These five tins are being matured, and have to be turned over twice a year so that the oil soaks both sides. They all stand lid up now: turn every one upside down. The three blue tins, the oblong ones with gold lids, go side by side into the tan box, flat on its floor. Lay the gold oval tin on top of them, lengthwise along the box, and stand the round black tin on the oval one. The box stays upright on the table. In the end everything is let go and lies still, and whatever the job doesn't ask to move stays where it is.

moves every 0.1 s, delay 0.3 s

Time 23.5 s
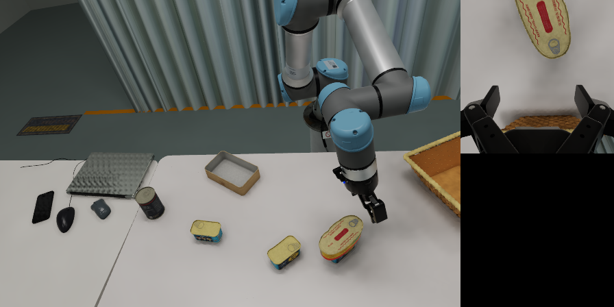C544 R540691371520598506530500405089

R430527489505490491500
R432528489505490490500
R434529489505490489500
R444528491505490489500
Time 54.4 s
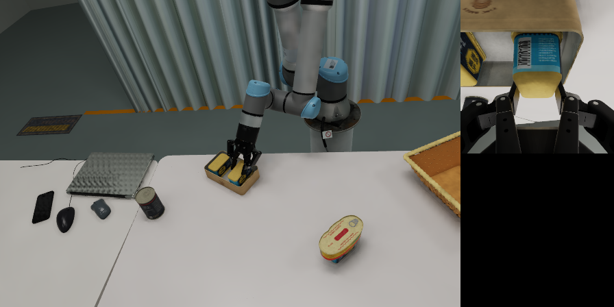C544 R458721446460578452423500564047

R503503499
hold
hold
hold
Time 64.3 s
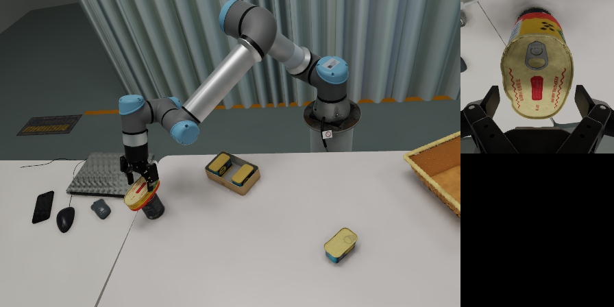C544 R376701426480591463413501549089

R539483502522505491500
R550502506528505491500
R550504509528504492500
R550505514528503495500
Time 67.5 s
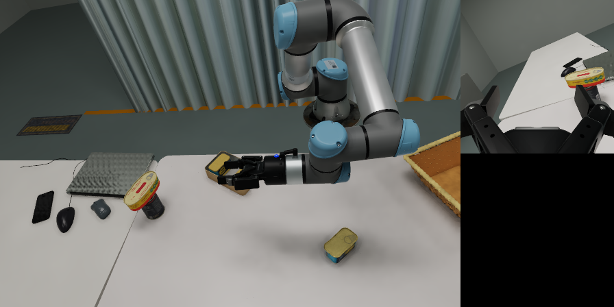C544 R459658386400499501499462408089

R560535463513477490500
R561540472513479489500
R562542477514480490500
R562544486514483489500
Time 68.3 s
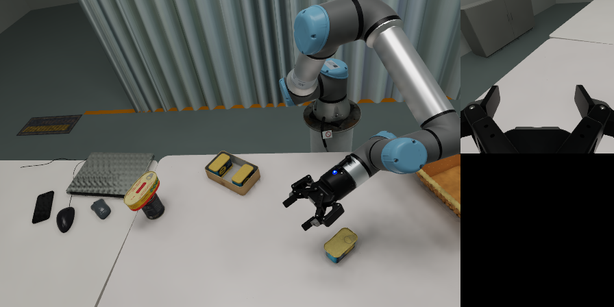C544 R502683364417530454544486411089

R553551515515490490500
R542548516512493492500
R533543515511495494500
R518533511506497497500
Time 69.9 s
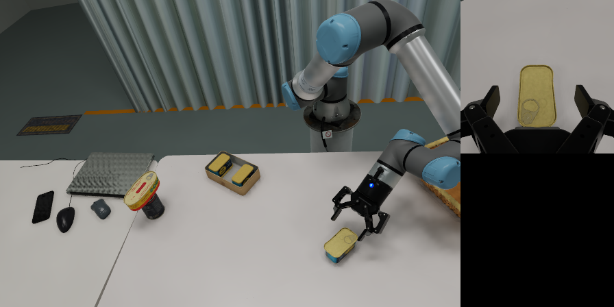C544 R532716371435559452560499420089

R500523500
R500517500
R500509501501500500460
R500505501501500500460
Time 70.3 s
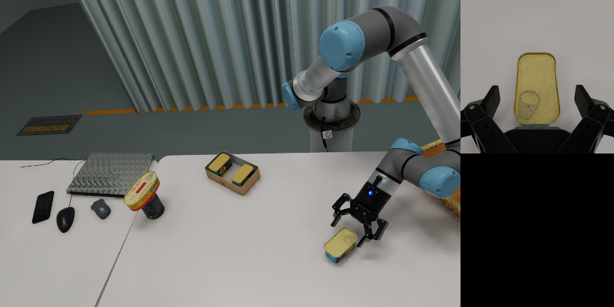C544 R532726371435559452560499420089

R500502500500500500460
R500501499500500500460
R500501500500500500460
R500501500500500501460
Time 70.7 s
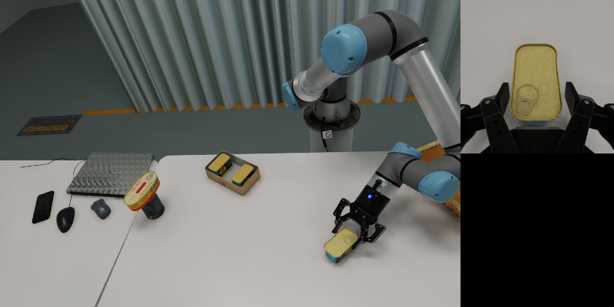C544 R532728371435559452560500420056

R500501500500500500460
R499492503
R498482507501499500490
R495475517513495503490
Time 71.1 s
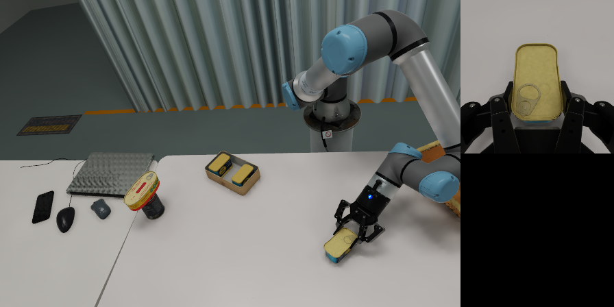C544 R532728371435559452560500420056

R494475524524491505490
R491479533535486506490
R490480538538484505490
R488483545540482503490
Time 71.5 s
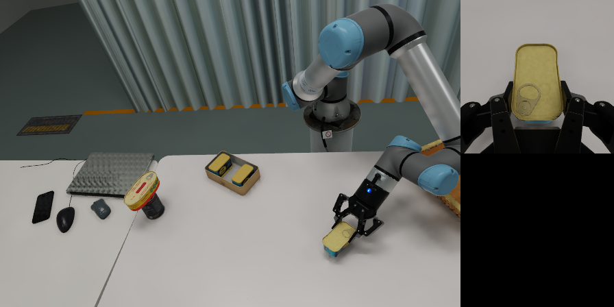C544 R531721377436564457564513424056

R488485548540481501490
R486489551539479498490
R486491553539478497490
R485494554538477494490
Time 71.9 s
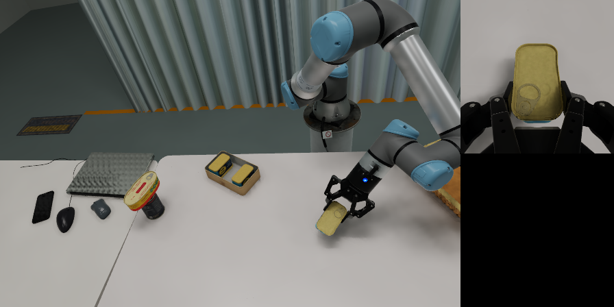C544 R527715392440577479576547455056

R486496554537476492490
R486498551536476488490
R488500549535476487490
R489502543533476485490
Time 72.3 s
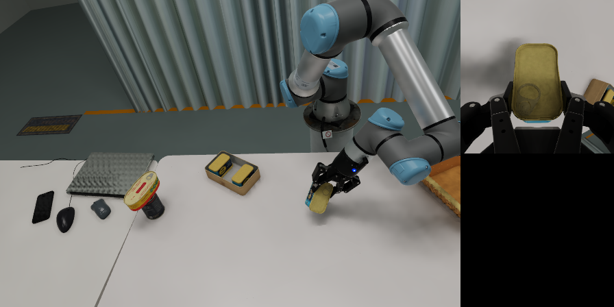C544 R522713411447585503585552504056

R490504539531476484490
R492505529526480484490
R494505523522483485490
R496507514514489490490
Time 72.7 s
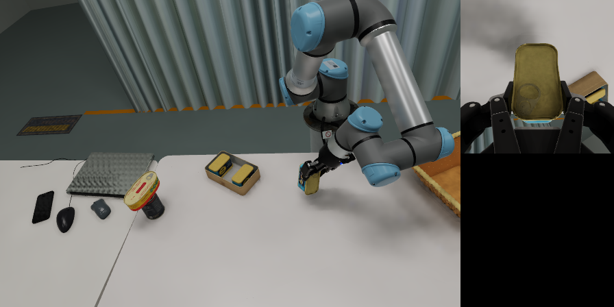C544 R518714427459587526584526548056

R497509511509492493490
R498507506503497497490
R499503503
hold
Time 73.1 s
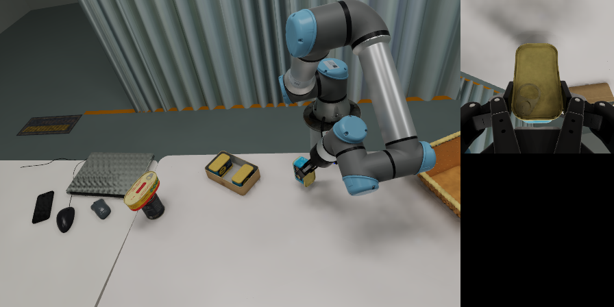C544 R516716434466586538577502564056

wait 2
R500505500
R499510500
R499514500
R499514500
R500511500
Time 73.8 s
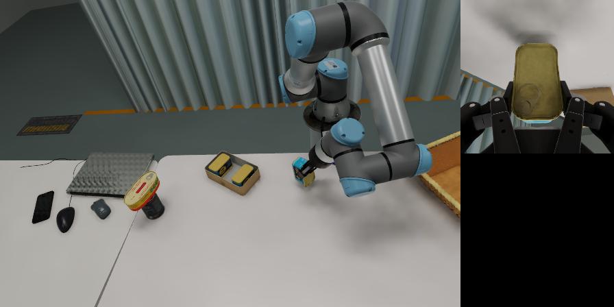C544 R516718435467586538576500565056

R500508500
R500504500
R500502500
hold
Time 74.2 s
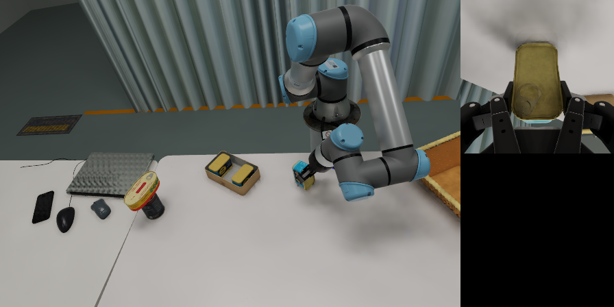C544 R516722434467586538576500565056

hold
R500500501500500501534
R500500500500500501534
R499498500498500499534
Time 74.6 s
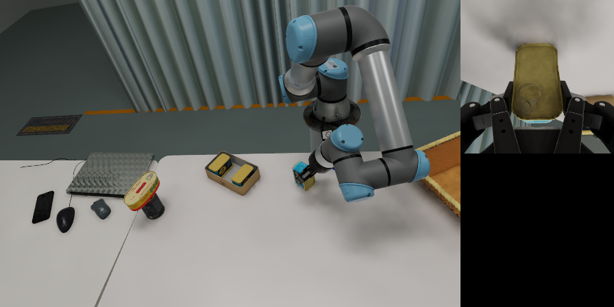C544 R516722434467586538576500565056

R499495500496500496524
R499494501492500493510
R500495501489500491500
R499496501485500487500
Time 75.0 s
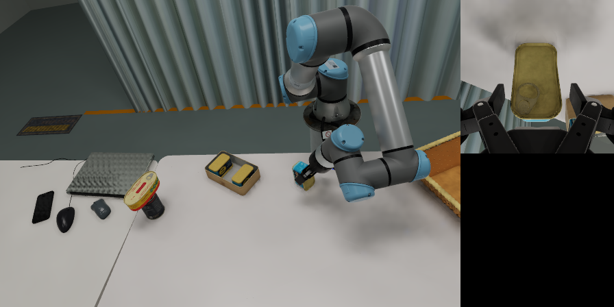C544 R516722435468587537576500565089

R499496501482500485500
R498497503479500482500
R498497503478500482500
R497498504478500481500
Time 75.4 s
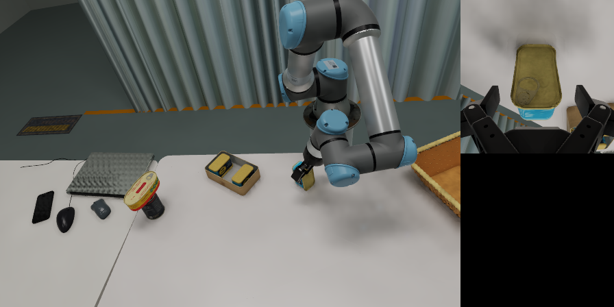C544 R515721435482596521576500565089

R496499504477500481500
R496501505477500480500
R496501505477500480500
R496502505478500481500
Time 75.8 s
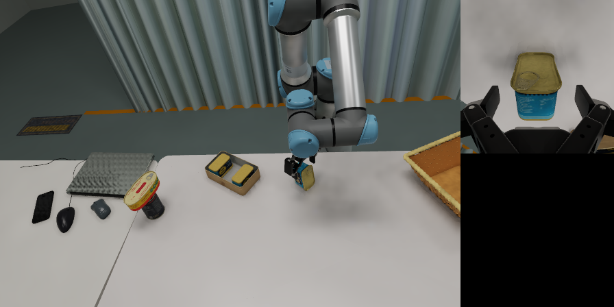C544 R514720436505600494576500565089

R496502505478500481500
R496504505477500481500
R497505505477500480500
R497507504478500481500
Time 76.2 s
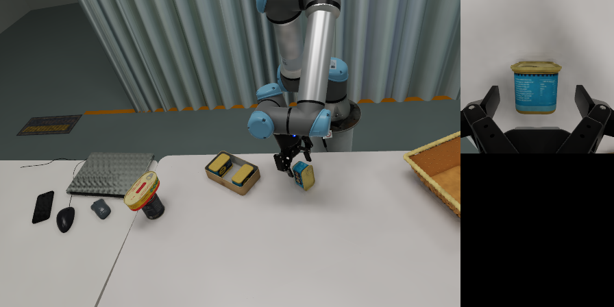C544 R513721438529590466576500565089

R497507503479500481500
R498507502482500484500
R499507503485500486500
R500507502490500491500
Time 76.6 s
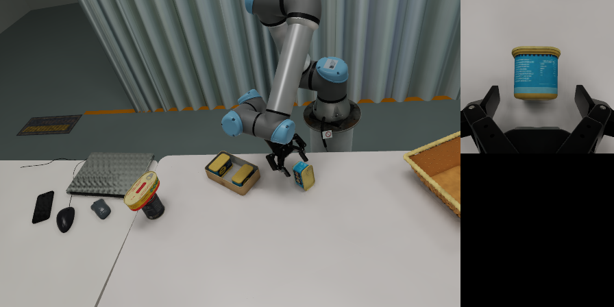C544 R512723439548567444576500565089

R500508501492500493500
R500505500496500497500
R500503500
hold
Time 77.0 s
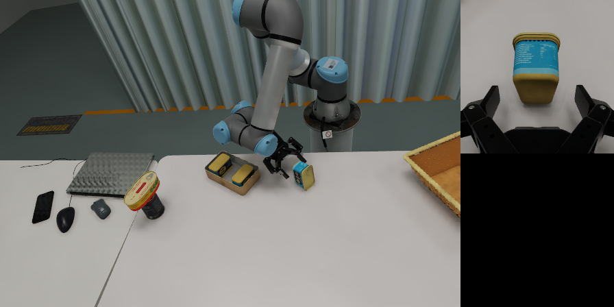C544 R511726440557551435576499565089

hold
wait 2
R500500501500501500460
R500500502500502500460
R500500502500502500460
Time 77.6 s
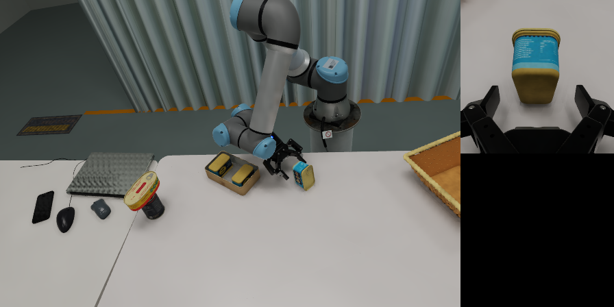C544 R511726440557549434576499565089

R500500501500501500460
R499490500500500500460
R498481500500500500460
R490467502498497509460
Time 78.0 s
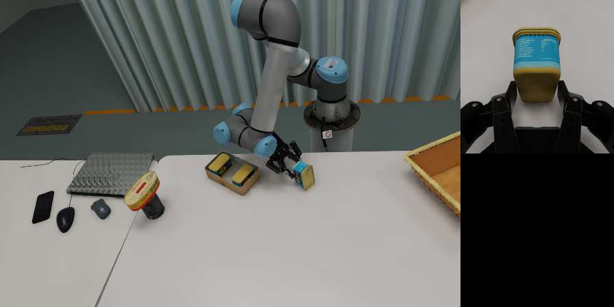C544 R511726440556549433577499564047

R483462504496495518460
R473460506494490530490
R469463507493487535490
R462468508494483539490
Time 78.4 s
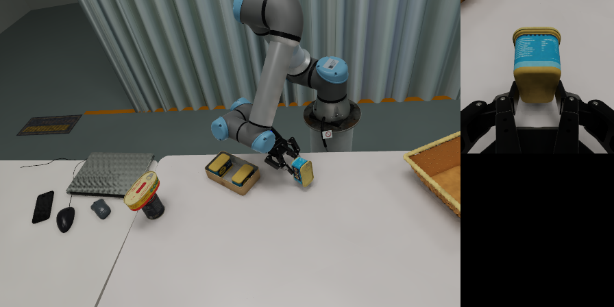C544 R508717441553553434574508566047

R458470509496482539490
R453475510498480538490
R451477511499479537490
R449483512501478536490
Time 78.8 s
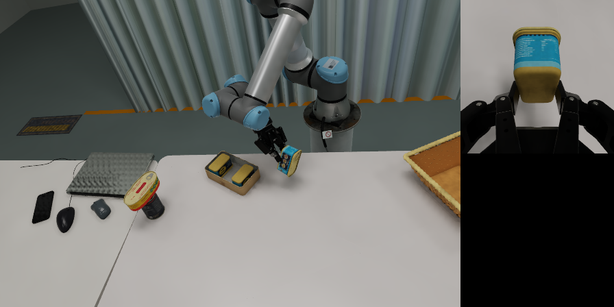C544 R496705444537569438549542576047

R448485512503477536490
R449490511506476535490
R450493511507474534490
R453499511509474532490
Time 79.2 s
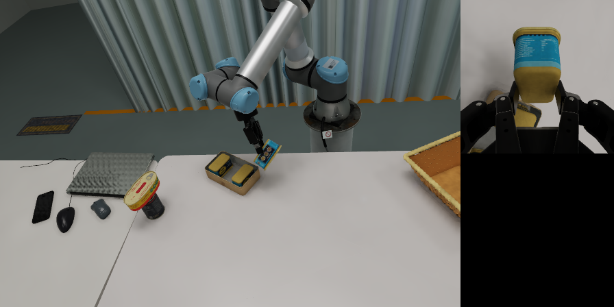C544 R478698448518582446504554584047

R456503510511473531490
R463508509513474529490
R468510507514474527490
R476514505513478521490
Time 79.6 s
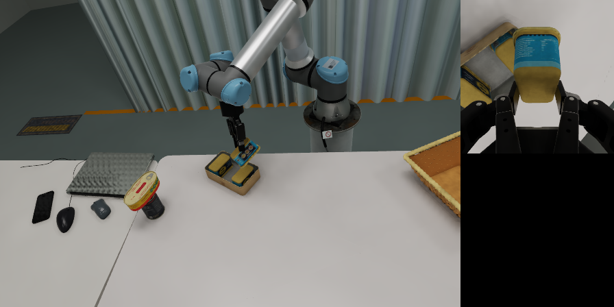C544 R460697452497591458456536582047

R481516504512481517490
R489518503508488510490
R494518502504493506490
R498512501501498502490
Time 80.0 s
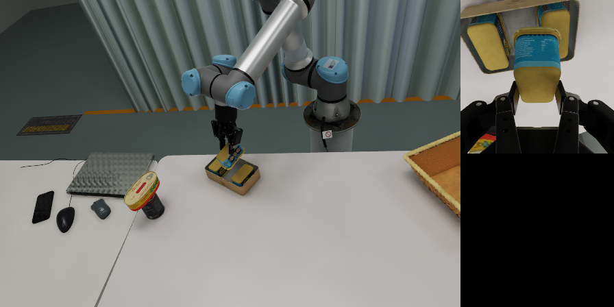C544 R451701454480593470427507568047

R499505500
hold
hold
hold
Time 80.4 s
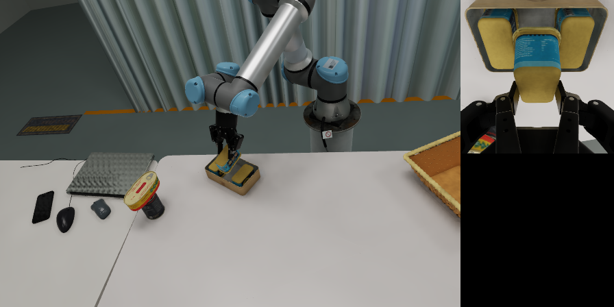C544 R449706454477593472423500564047

R501507500
R501513501499500501490
R501520500498500502490
R499522500497500502490
R499522499496500503490
R499523499495500504490
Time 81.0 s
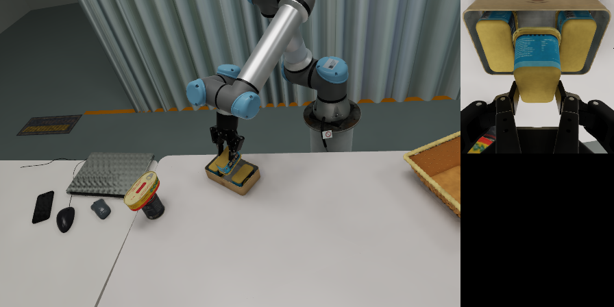C544 R449710454476593471423500564047

R501522500494500505490
R501520502494500505490
R502516503495500504490
R502513503495500503490
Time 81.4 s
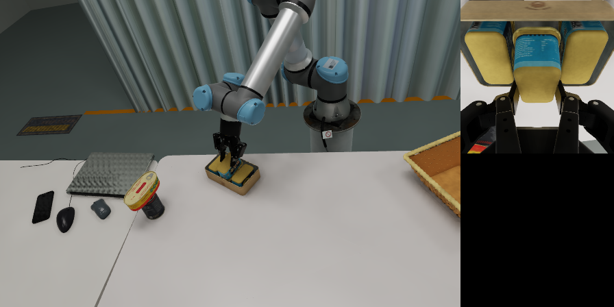C544 R449718454472589466423500564047

R502508501497500503490
R501505501497500502490
hold
hold
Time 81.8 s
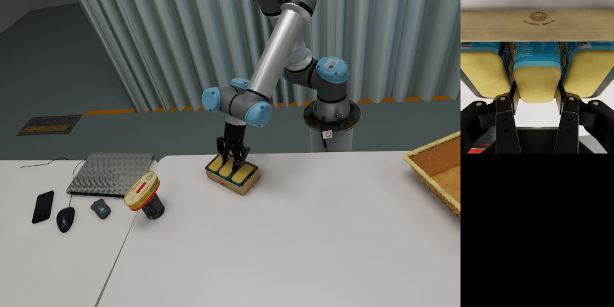C544 R449723455468586460423501564047

hold
hold
R501499500500500500514
R501499500500500500508
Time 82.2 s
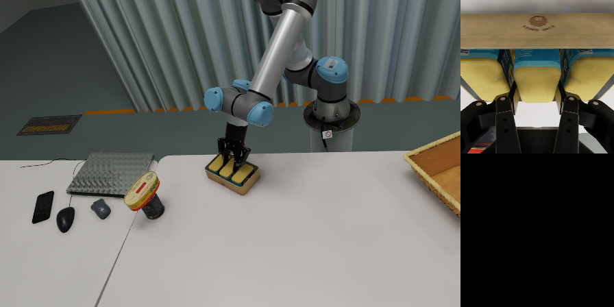C544 R449724455467585459423501564047

R498490500500500500508
R494482499
R481469495494499504500
R471464491488498508500
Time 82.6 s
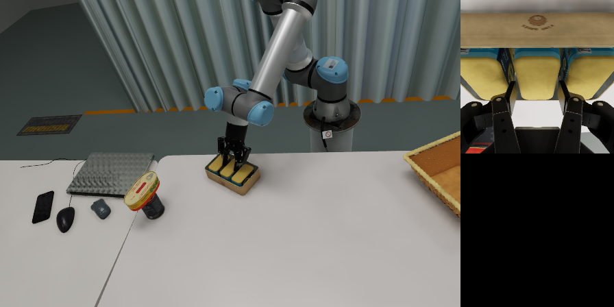C544 R450723455467585459423501564056

R456461488481496513535
R449462485478496515535
R440464484475495516533
R437465482475496516519
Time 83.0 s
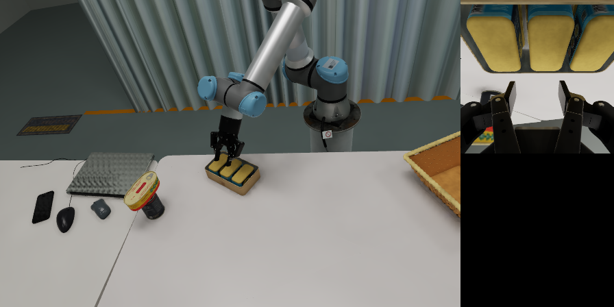C544 R441711452461577449422502562056

R432469482476496516505
R432472481476496517500
R432476481476496517500
R435480482476496517500
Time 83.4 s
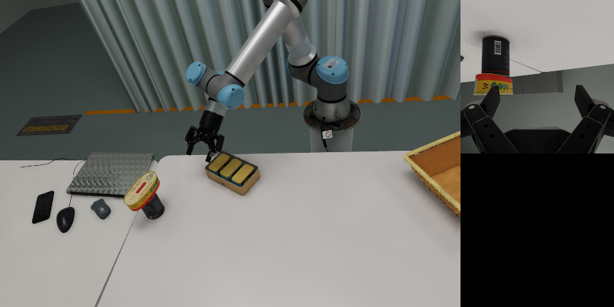C544 R418698446452548426418504556089

R442485483476497516500
R449489485477497515500
R462495488480498513500
R470499491483498511500
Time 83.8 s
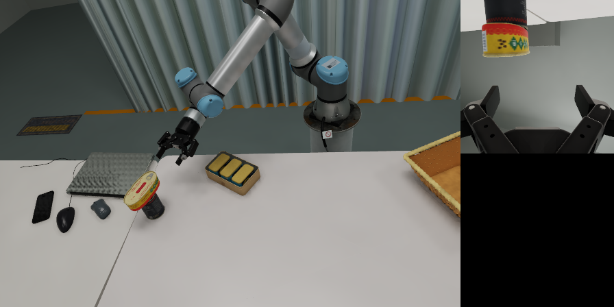C544 R394690439449512415414502551089

R481505494489499507500
R486508494493499504500
R493506496498500502500
R496504498
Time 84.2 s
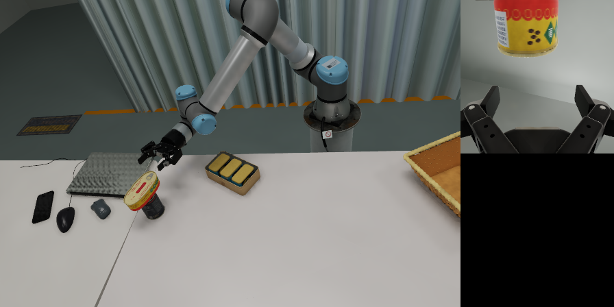C544 R382689435452485414413501549089

hold
hold
hold
hold
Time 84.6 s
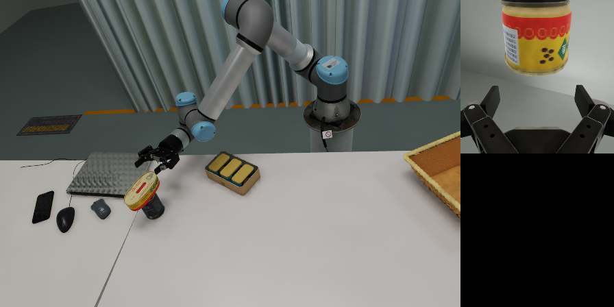C544 R381690434452483414413500549089

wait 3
R499508497
R497516494
R495525491
R494528490
R495527490
R495523491
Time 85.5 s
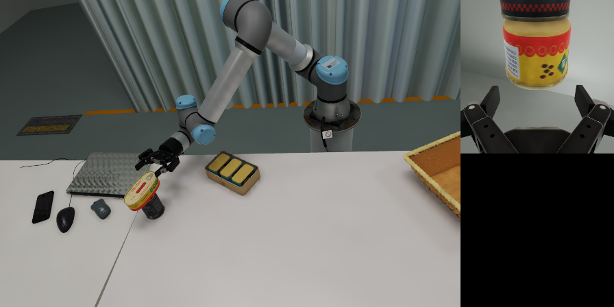C544 R380695433452483414413501549089

R497516494
R498512496
R499506498500500500460
R499503498500500500460
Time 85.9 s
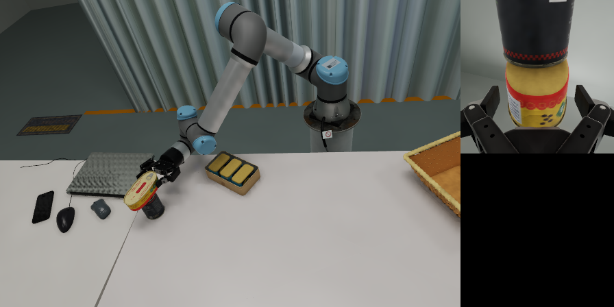C544 R378704430452483414413501549089

R500500499500500500460
R500500500500499500460
R500500500500499500460
R500500500500500500460
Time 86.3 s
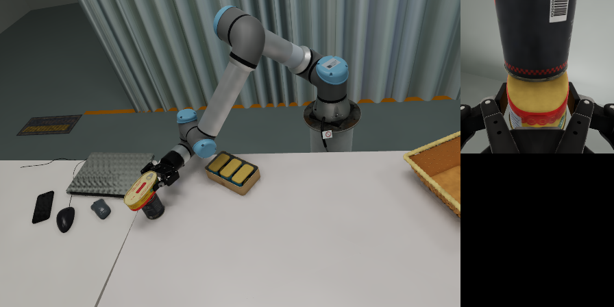C544 R378705429452483414413501549067

R500500500500500500460
hold
hold
hold
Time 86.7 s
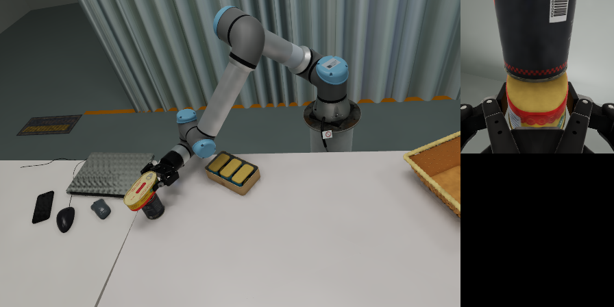C544 R377705429452483414413501549067

hold
R502490501
R504480501
R511471503510504503490
R516469505520508507490
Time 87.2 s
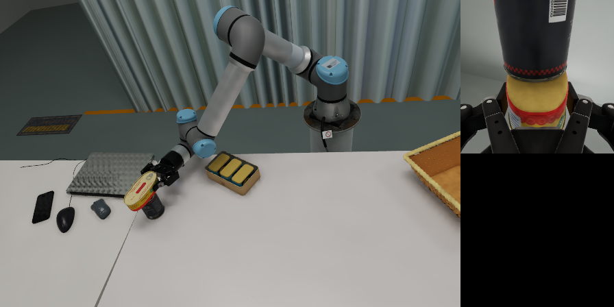C544 R378705429452483414412501548067

R522473506530511510490
R523479507533510511490
R527485507535509511490
R529486509536509512490
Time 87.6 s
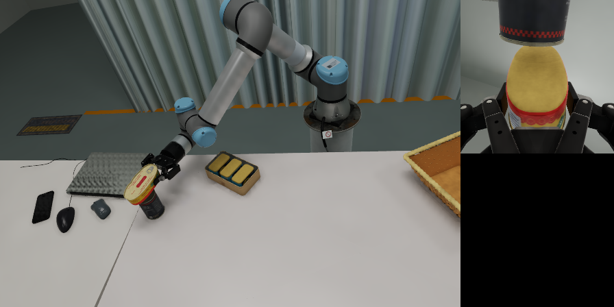C544 R383696431446498416417485554067

R533489509536508511490
R535491511537507511490
R537494511537506510490
R538496512538505509490
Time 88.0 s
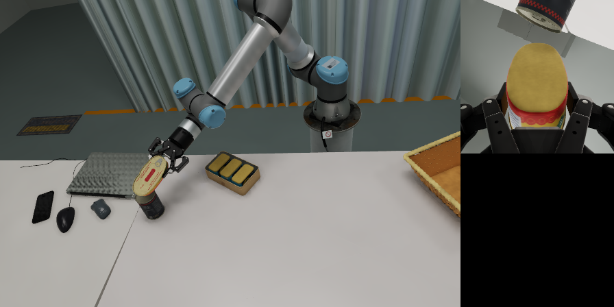C544 R393692434435525428428450548067

R540498512538505508490
R541499513538504508490
R541501513539503507490
R541503513539503506490
